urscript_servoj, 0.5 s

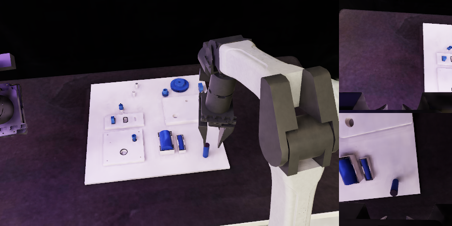R joints 3 109 90 -69 -4 19, 320 -207 102, 1 7 -100, -28 -96 -7, 32. L joints -4 87 78 -41 -3 -3, 378 227 192, 64 0 -77, 0 -100 0, 25. Camera -128 -10 731, 67 -14 -73, -21 -98 -1
servoj([0.0486, 1.9101, 1.5650, -1.2074, -0.0673, 0.3362]) # right
rq_move(144) # right
servoj([-0.0729, 1.5143, 1.3604, -0.7239, -0.0490, -0.0547]) # left
rq_move(169) # left

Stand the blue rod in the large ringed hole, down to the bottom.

servoj([0.1067, 1.5792, 1.1601, -0.7384, 0.0117, 0.1249]) # right
